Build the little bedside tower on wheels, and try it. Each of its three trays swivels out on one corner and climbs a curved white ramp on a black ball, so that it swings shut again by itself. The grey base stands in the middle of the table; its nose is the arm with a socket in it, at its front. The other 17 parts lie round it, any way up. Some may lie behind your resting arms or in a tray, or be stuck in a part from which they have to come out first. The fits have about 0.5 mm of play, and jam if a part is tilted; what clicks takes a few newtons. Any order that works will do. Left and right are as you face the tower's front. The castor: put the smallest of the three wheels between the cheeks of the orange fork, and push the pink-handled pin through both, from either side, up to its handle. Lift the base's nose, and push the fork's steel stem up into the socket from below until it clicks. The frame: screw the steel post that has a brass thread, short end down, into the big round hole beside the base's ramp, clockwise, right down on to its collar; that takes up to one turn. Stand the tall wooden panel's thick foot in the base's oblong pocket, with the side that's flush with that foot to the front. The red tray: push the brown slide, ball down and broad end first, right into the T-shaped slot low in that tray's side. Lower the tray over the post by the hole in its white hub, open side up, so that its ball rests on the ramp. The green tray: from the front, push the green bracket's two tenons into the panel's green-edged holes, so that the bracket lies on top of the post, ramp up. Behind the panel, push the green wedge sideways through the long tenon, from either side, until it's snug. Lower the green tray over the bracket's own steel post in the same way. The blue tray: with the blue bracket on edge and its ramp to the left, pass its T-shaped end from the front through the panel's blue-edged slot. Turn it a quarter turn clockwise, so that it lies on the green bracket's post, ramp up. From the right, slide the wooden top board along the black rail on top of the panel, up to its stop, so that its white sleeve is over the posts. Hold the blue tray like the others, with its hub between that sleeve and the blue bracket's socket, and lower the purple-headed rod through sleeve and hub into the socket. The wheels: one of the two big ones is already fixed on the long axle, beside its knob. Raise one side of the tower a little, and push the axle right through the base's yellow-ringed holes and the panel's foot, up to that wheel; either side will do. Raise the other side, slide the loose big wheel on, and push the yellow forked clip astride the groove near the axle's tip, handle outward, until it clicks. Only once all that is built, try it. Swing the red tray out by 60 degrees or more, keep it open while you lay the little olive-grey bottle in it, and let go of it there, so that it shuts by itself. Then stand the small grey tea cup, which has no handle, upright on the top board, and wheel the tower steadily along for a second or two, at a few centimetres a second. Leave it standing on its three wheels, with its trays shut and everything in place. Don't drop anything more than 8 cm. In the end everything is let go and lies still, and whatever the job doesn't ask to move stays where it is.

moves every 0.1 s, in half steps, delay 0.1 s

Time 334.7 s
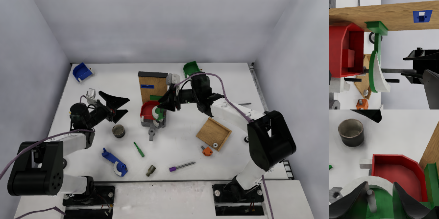C558 R494668364403522508507499600025 L460674367565514574521402500092

R567464472489494499506
R575434466490498497506
R549426449487504493516
R518428430480502490513
R494442418472504487509
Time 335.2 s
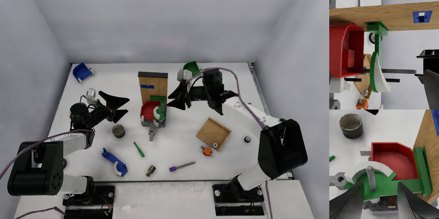C558 R504662363403523510510499599034 L460674367565514574521402500092

R486456414466506483500
R479482412459514477500
R476498412455524472500
R474530429458526472500
R475556449462526471500
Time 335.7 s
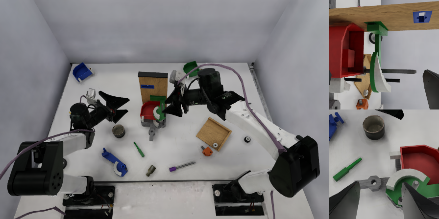C558 R499654349407534512516508598042 L460674367565514574521402500092

R479576471466528473500
R479594476468528472500
R471608470469528474500
R464610467475532474500
R461598467481534476500
